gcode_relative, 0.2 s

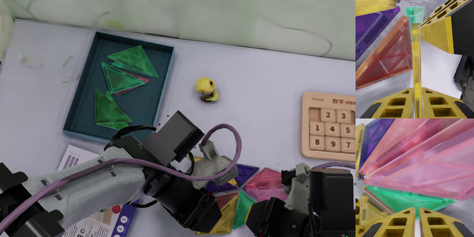R 185 -122 23, 24 54 -81, -18 -79 -58, 3. L 169 -49 38, -30 -67 -68, -49 -50 71, 5. Camera 56 -2 817, 35 4 -94, 11 -99 0

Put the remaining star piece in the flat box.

T1 G91 G1 X-0.4 Y0.2 Z0.2 A0.0 B0.0 C0.0 S3.6
T2 G91 G1 X0.9 Y0.6 Z-0.8 A0.2 B0.0 C0.1 S0.0
